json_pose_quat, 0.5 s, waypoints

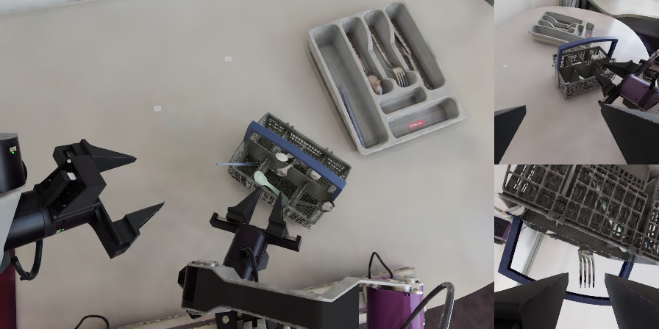R 239 -72 170, 79 -53 -30, 44 84 -32, 41. L 273 125 293, 28 -65 -70, -92 -40 1, 87. Camera 151 -11 761, 25 -5 -97, -19 -98 0
{"right": {"position": [0.239, -0.072, 0.170], "rotation": [0.527, 0.100, 0.801, -0.265], "gripper": 0.041}, "left": {"position": [0.273, 0.125, 0.293], "rotation": [0.214, 0.773, -0.505, 0.319], "gripper": 0.087}}

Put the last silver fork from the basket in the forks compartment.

{"right": {"position": [0.277, -0.099, 0.149], "rotation": [0.528, 0.088, 0.799, -0.273]}, "left": {"rotation": [0.214, 0.773, -0.504, 0.319]}}
